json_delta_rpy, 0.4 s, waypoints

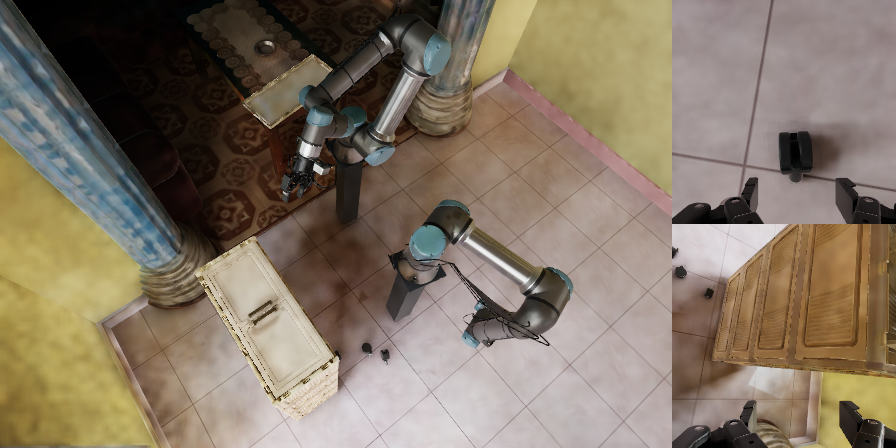R 361 -24 879, 52 33 -79, 75 27 61, 72. L -316 618 93, 0 0 -100, -93 -37 0, 66. Camera 540 727 2162, -19 -41 -89, -91 42 0

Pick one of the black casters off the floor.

{"right": {"position": {"x": -0.1, "y": 0.0, "z": 0.0}}, "left": {"position": {"x": 5.1, "y": -17.9, "z": -42.4}, "rotation": {"roll": 0.0, "pitch": 0.0, "yaw": 2.1}, "grip": 0.63}}
